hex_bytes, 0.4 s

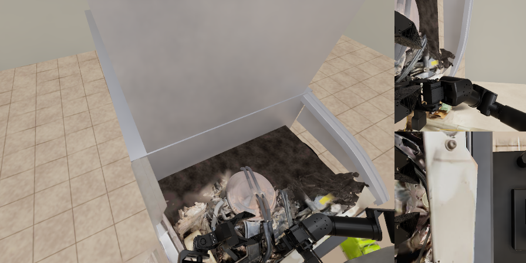R 438 1155 151, 1 100 0, -90 1 -44, 47. L 245 835 182, 94 17 31, 31 0 -95, 59. Camera 1758, 0 78 62, 100 0 0

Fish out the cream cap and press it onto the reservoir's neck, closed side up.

80780783D8008008007CE800800800800800800592
